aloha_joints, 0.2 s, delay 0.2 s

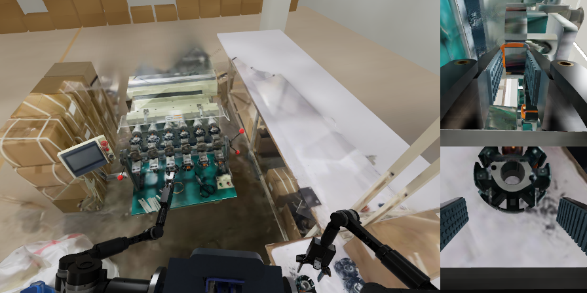R joints -19 3 -111 99 90 -137, 189 -399 150, -40 15 -91, 34 94 1, 83. L joints 49 47 -75 65 56 129, 666 340 199, 100 1 0, 0 0 100, 21. Camera -83 11 1297, 68 4 -73, 7 -100 1
[0.860, 0.814, -1.306, 1.136, 0.981, 2.258, 0.25, -0.335, 0.060, -1.942, 1.736, 1.577, -2.395, 0.99]

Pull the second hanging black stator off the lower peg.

[0.866, 0.827, -1.285, 1.150, 0.986, 2.242, 0.00, -0.325, 0.057, -1.943, 1.740, 1.585, -2.394, 1.00]
